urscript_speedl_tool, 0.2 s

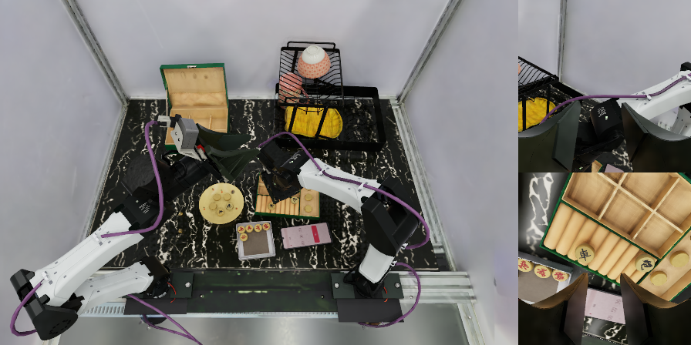R 53 869 417, -16 94 30, 90 2 45, 35. L -30 507 366, 82 -32 48, 44 -20 -88, 44. Camera 950, -1 86 51, 100 1 0

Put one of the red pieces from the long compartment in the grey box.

speedl(in_tool([-0.054, 0.213, -0.034, -0.51, -0.03, 1.30]), a=5) # right
rq_move(147) # right
speedl(in_tool([0.000, 0.000, 0.000, 0.00, 0.00, 0.00]), a=5) # left
rq_move(119) # left
